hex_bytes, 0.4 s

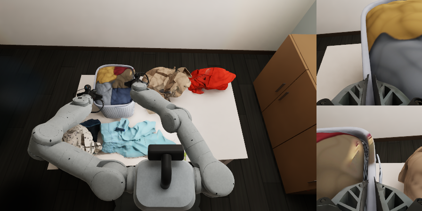R -138 1040 806, -21 57 80, 97 19 12, 9. L -394 1036 709, -3 58 81, 100 8 -2, 8. Camera 1251, 2 87 50, 100 -2 0

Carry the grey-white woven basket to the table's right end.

85B7F57B88128007F0FFF8537EA7AB80480A7FAFFF
